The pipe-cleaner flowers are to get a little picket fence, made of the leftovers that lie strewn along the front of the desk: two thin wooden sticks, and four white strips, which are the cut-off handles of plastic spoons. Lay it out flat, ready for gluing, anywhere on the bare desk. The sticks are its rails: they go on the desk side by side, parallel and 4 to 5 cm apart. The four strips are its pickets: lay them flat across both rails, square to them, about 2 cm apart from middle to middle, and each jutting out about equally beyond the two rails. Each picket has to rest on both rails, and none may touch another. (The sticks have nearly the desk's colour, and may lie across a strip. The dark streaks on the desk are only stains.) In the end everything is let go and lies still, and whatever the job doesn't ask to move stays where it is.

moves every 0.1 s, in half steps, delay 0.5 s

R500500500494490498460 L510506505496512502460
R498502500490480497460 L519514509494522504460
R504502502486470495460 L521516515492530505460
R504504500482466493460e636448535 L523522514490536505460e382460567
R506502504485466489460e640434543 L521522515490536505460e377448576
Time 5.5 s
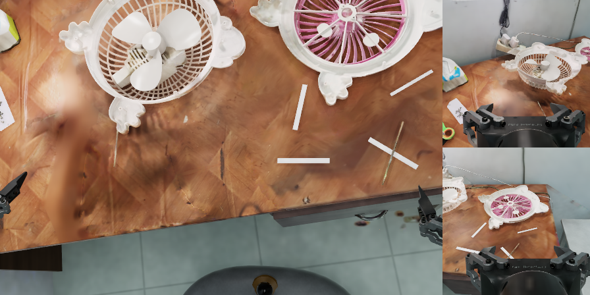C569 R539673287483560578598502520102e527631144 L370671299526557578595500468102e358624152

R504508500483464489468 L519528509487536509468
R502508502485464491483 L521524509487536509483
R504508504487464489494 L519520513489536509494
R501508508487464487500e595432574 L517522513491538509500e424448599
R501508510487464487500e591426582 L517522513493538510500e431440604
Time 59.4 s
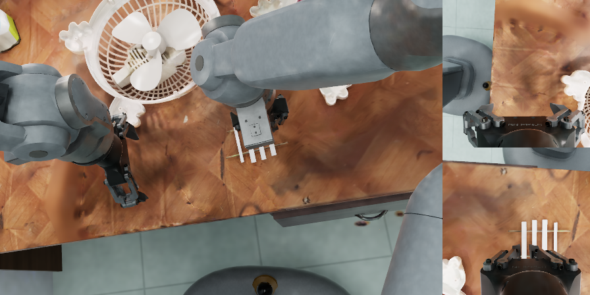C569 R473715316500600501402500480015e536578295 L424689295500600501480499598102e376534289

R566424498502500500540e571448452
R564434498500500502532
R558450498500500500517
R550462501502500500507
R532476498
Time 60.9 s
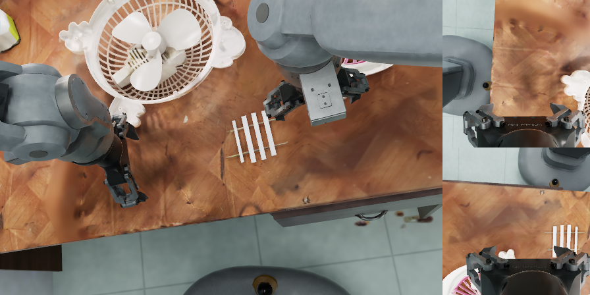C569 R495688314500600501402500480101e557559279 L424689295500600501480499598102e376534289

hold
hold
hold
hold
hold
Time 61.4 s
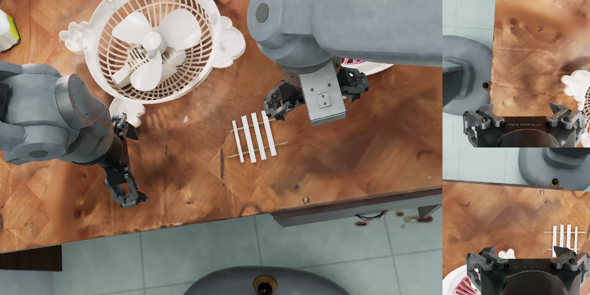C569 R495688315500600501402500480101e557559279 L424689295500600501480499598102e376534289

hold
hold
hold
hold
hold
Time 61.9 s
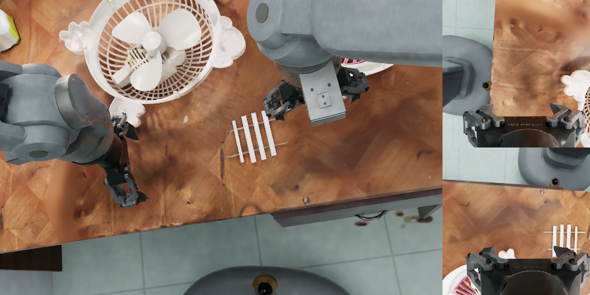C569 R495688315500600501402500480101e557559279 L424689295500600501480499598102e376534289

done
